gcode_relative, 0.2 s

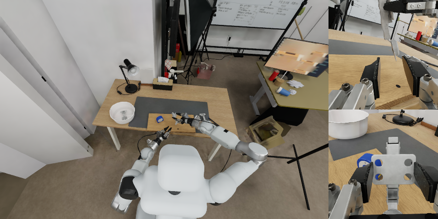R 599 -5 166, 52 80 -31, 85 -52 8, 50. L 515 29 96, 82 -57 5, -55 -76 34, 28. Camera -124 51 1162, 62 3 -79, 7 -100 2

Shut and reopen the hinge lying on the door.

T1 G91 G1 X-4.2 Y4.1 Z11.7 A6.0 B-2.3 C-2.8 S7.5
T2 G91 G1 X-0.7 Y0.4 Z0.3 A0.0 B0.0 C0.0 S26.3
